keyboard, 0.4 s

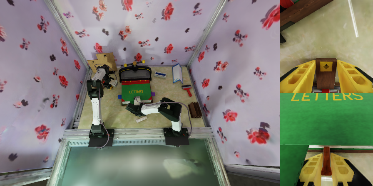R -24 930 413, -6 73 68, 99 -1 10, 17. L -291 945 628, 18 98 -8, -36 -1 -93, 46. Camera 963, 0 86 50, 100 0 0

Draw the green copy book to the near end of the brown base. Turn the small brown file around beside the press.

R> a1 f2 s4 l1 z39 L> a1 r5 q4 x45
